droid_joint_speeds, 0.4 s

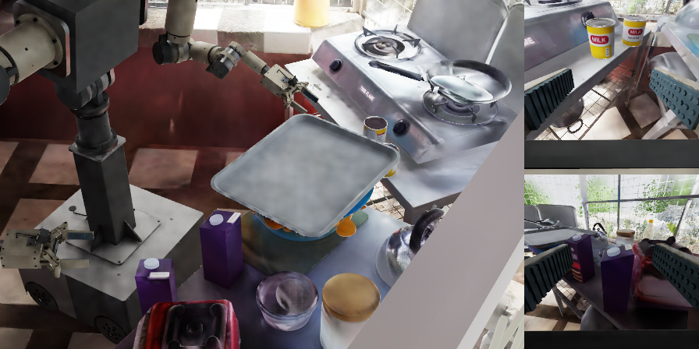R joints 113 -19 48 75 20 43 -135, 531 -583 252, 84 54 -9, 54 -84 1, 76. L joints -90 -95 117 -113 38 46 -30, 612 379 85, 90 -2 -43, -2 -100 0, 76. Base. Camera 1362 -1326 1326, -37 68 -63, 88 48 0

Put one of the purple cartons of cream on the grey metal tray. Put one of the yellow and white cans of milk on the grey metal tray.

[0.00, 0.00, 0.00, 0.00, 0.00, 0.00, 0.00, 0.00, 0.00, 0.00, 0.00, 0.00, 0.00, 0.00, 0.00, 0.00, 0.041, 0.026, -0.023]
